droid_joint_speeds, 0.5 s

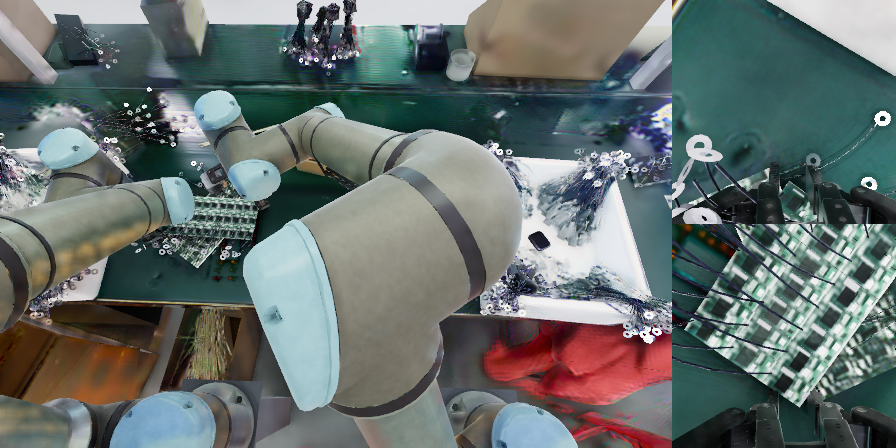R joints 123 -54 89 -125 -91 91, 488 224 18, 0 -1 -100, 84 54 -1, 27. L joints 100 -79 129 -140 -90 68, 400 459 21, 0 1 -100, 84 55 0, 24. Camera 63 2 761, 44 3 -90, 3 -100 -2

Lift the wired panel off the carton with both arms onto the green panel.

[-0.02, -0.03, 0.02, 0.00, -0.02, -0.03, 0.32, 0.04, -0.01, -0.01, 0.02, 0.00, 0.04, 0.32]
